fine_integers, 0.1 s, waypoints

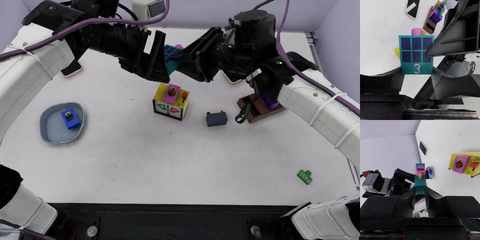R 365 0 269, 53 73 -44, -24 -36 -90, 26. L 349 50 245, 26 -71 -65, -64 -63 43, 72. Camera -2 8 698, 44 -3 -90, 0 -100 3
36517,0,26945,-19542,6148,-4024,2602,34904,4999,24488,22693,-7199,6654,7190

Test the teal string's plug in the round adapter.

36311,396,27127,-19484,5950,-3805,4894,35091,5011,24675,22693,-7199,6654,3046
